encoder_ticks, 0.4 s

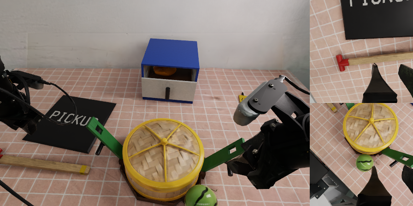R joints 43 61 -58 0 62 0, 189 -123 228, 34 33 -88, 68 -74 -1, 46. L joints 9 94 -76 4 69 25, 331 364 141, 10 10 -99, -29 -95 -12, 39. Camera 15 33 510, 74 -1 -67, -1 -100 1
2538,2739,1391,2053,2758,2051,46,2149,3118,1188,2093,2836,2327,39

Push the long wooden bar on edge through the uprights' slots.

2538,2739,1391,2053,2758,2051,46,2269,3229,1102,2103,2866,2376,40
